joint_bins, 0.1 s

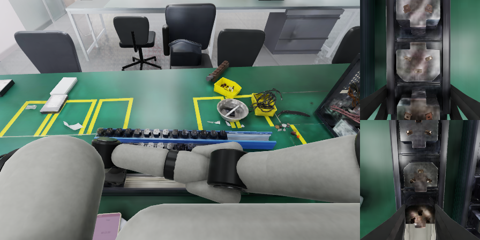R joints -16 -31 -76 -59 -28 73 -46, 350 276 80, 0 18 -98, 100 -1 0, 32. L joints 5 64 4 -66 -6 -41 -77, 350 479 48, -1 -43 -90, -100 1 1, 62. Torso joints 698. Base. Camera 62 60 670, 70 0 -72, 0 -100 0

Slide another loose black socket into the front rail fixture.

128 128 128 129 128 128 128 85 128 128 128 128 128 128 128 60 128 128 128 128
